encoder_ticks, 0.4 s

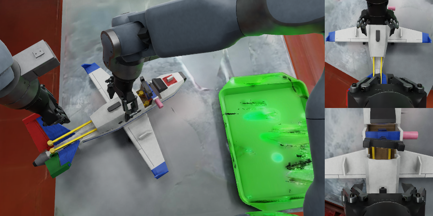R joints -124 -78 74 84 -109 22 45, 487 24 104, -5 25 -97, -98 -19 0, 86. L joints -94 -71 133 -103 -91 24 48, 444 150 245, 4 -16 -99, -98 -20 -1, 13. Camera 113 41 900, 38 -16 -91, -38 -92 0
642,1159,2887,3001,808,2296,2557,86,981,1235,3565,878,1015,2316,2588,13

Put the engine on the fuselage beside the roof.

730,1249,2891,3046,833,2352,2587,86,981,1235,3565,878,1015,2316,2588,13
